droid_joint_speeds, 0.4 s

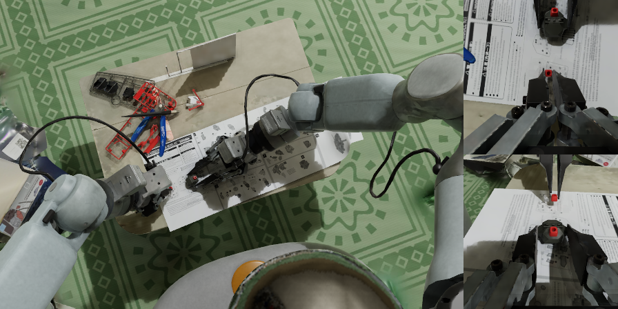R joints -169 -66 76 68 64 39 -32, 352 73 15, -21 90 -38, 97 23 0, 26. L joints 41 -33 19 -109 -13 38 42, 344 129 23, 11 -46 -88, -97 -24 0, 6. Camera 128 46 1237, 21 -5 -98, -24 -97 0

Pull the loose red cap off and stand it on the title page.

[0.00, 0.00, 0.00, 0.00, 0.00, 0.00, 0.00, 0.85, -0.02, 0.00, 0.04, 0.02, -0.02, -0.02, -0.03, 1.00]
